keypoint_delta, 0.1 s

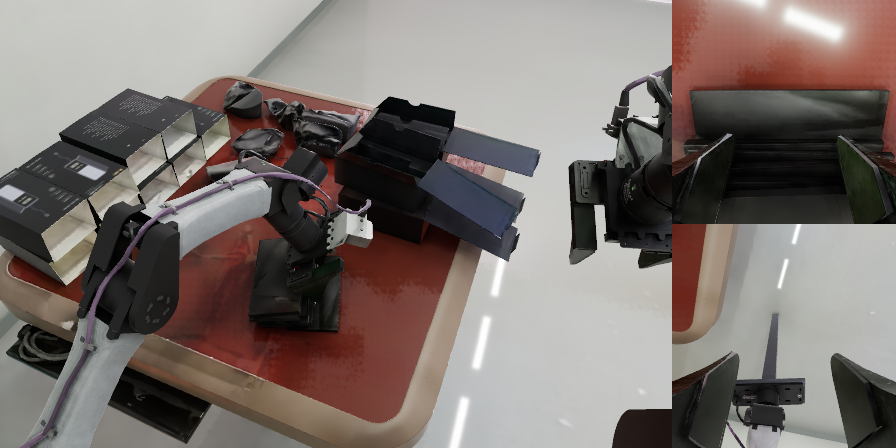R 323 458 404, 6 88 47, 99 -1 -10, 75. L -28 730 589, 53 85 -3, -4 -1 -100, 83. Camera 772, 0 71 70, 100 0 0

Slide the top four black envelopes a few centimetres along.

R500500500496500500504500499 L496499499490506505489505496
